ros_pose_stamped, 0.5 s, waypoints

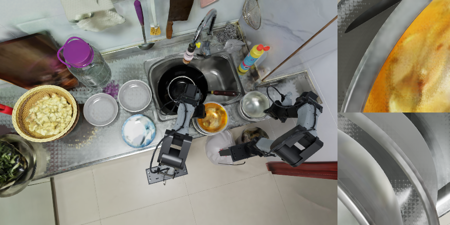R 166 -352 90, 31 27 -91, -70 -58 -41, 3. L 238 -16 70, -16 -50 -85, -30 -80 52, 46. Camera 56 207 1085, 23 -6 -97, -25 -97 0
right_pose: {position: {x: 0.1664, y: -0.3515, z: 0.0902}, orientation: {x: -0.886, y: 0.414, z: -0.083, w: 0.193}}
right_gripper: {position: 0.0028}
left_pose: {position: {x: 0.2384, y: -0.0162, z: 0.0700}, orientation: {x: 0.948, y: -0.168, z: -0.039, w: 0.269}}
left_gripper: {position: 0.0459}

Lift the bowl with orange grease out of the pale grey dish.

right_pose: {position: {x: 0.1670, y: -0.3491, z: 0.0885}, orientation: {x: -0.885, y: 0.416, z: -0.076, w: 0.195}}
right_gripper: {position: 0.0156}
left_pose: {position: {x: 0.2291, y: -0.0069, z: 0.0585}, orientation: {x: 0.950, y: -0.163, z: -0.054, w: 0.259}}
left_gripper: {position: 0.0018}
